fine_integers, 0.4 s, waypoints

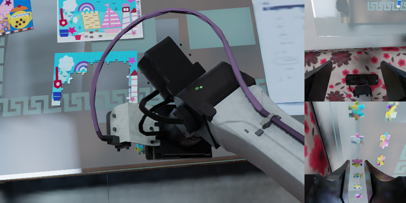R 312 -75 16, 0 26 -97, 100 0 0, 26. L 277 340 294, 50 -1 -87, -1 -100 1, 87. Camera 155 -28 704, 32 1 -95, -7 -100 -3
31172,-7508,1559,-20800,-20822,-2738,2581,27664,34016,29357,30274,-52,8047,8681

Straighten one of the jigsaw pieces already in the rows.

31498,-7295,3247,-20752,-20868,-3501,1008,27649,34009,29369,30271,-58,8049,8700
